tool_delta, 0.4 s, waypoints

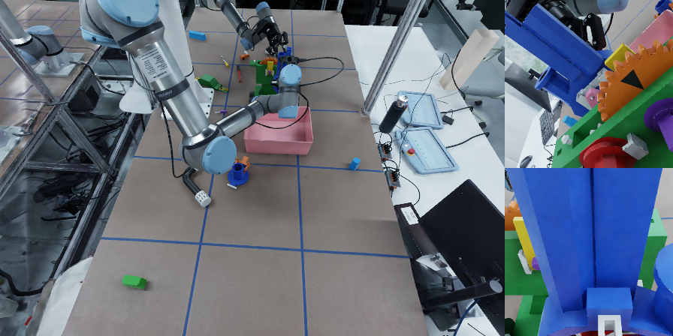R 150 798 1041, 3 70 71, 100 4 -8, 23. L 154 778 1271, 33 34 -88, -65 76 5, 45. Camera 1012, 0 82 57, 100 0 0

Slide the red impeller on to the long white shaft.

R501499500500499500523 L499500500500500501501
